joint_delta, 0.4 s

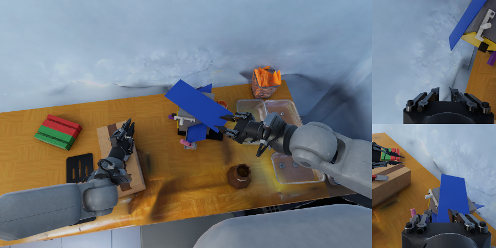R joints 49 7 -86 133 80 -35 2, 448 -119 270, 56 53 -63, 77 -62 16, 34. L joints 137 31 -62 -125 -37 23 -52, 518 175 203, 92 -29 -26, -35 -33 -88, 21. Camera 103 34 990, 44 -6 -90, -13 -99 0

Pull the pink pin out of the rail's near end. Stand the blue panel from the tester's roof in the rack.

R391746463471552541732499 L652721438663553602364499
